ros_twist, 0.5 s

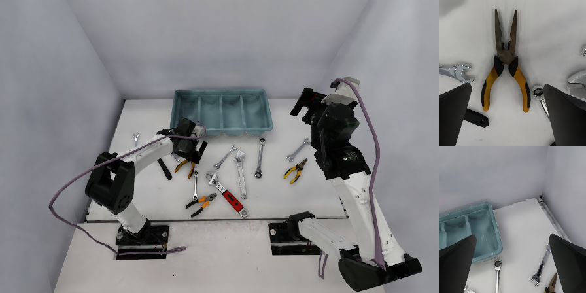R 328 -311 401, 96 -28 -7, -28 -95 -10, 93. L 328 132 66, 39 -18 -90, -44 -90 -2, 93. Camera -109 9 852, 53 -2 -85, -2 -100 1

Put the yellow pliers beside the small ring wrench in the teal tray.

right_twist: {linear: {x: 0.000, y: 0.000, z: 0.000}, angular: {x: 0.00, y: 0.00, z: 0.00}}
right_gripper: {position: 0.093}
left_twist: {linear: {x: 0.001, y: -0.001, z: -0.004}, angular: {x: 0.00, y: 0.00, z: -0.01}}
left_gripper: {position: 0.093}
